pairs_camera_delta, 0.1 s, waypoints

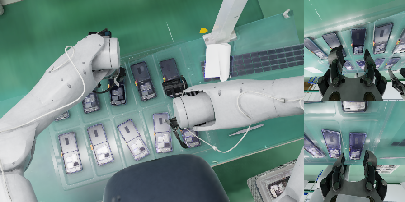R 108 65 1156, 0 18 98, 96 -28 6, 58. L -129 -69 1168, 0 18 98, 100 -7 2, 59. Camera 1202, 0 -18 -98

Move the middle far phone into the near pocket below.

R: position x=+0 y=+1 z=+0 rotation rx=+0.1 ry=+0.0 rz=+0.1 | L: position x=+19 y=-1 z=+17 rotation rx=-0.1 ry=-0.3 rz=-1.3 grip=-1
